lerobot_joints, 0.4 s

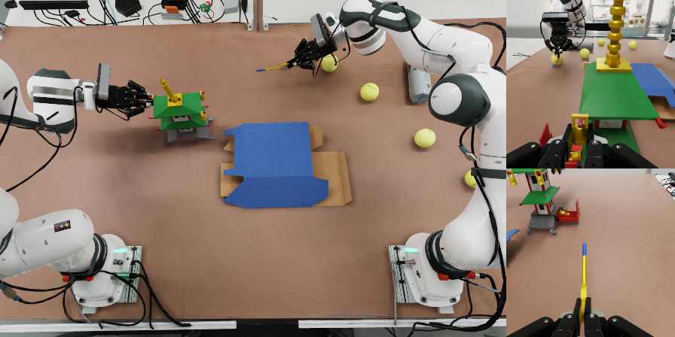R joints 3 59 24 -68 44 123 -109, 687 -111 112, -13 82 -56, 99 15 -1, 7. L joints 19 18 -11 -133 -75 109 148, 497 367 165, 9 -94 -33, -100 -9 0, 19. Camera -81 21 1039, 35 1 -94, 0 -100 -1
{"right_j1.pos": 3.0, "right_j2.pos": 59.2, "right_j3.pos": 23.6, "right_j4.pos": -68.4, "right_j5.pos": 43.7, "right_j6.pos": 123.2, "right_j7.pos": -109.5, "right_grip.pos": 8, "left_j1.pos": 19.0, "left_j2.pos": 17.9, "left_j3.pos": -11.4, "left_j4.pos": -132.8, "left_j5.pos": -75.3, "left_j6.pos": 108.7, "left_j7.pos": 148.3, "left_grip.pos": 22}

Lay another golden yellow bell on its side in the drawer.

{"right_j1.pos": 3.0, "right_j2.pos": 59.2, "right_j3.pos": 23.6, "right_j4.pos": -68.4, "right_j5.pos": 43.7, "right_j6.pos": 123.2, "right_j7.pos": -109.5, "right_grip.pos": 0, "left_j1.pos": 18.9, "left_j2.pos": 16.8, "left_j3.pos": -11.4, "left_j4.pos": -133.6, "left_j5.pos": -75.1, "left_j6.pos": 108.9, "left_j7.pos": 147.9, "left_grip.pos": 0}
